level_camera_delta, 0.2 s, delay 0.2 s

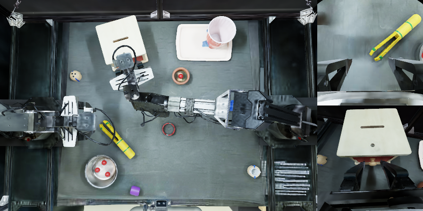R -126 794 218, -24 64 73, 95 1 30, 48. L -238 717 2, 41 91 1, 2 0 -100, 63. Camera 849, -1 100 8, 100 1 0

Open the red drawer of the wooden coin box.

R502510501500500499500 L500500500500500500500
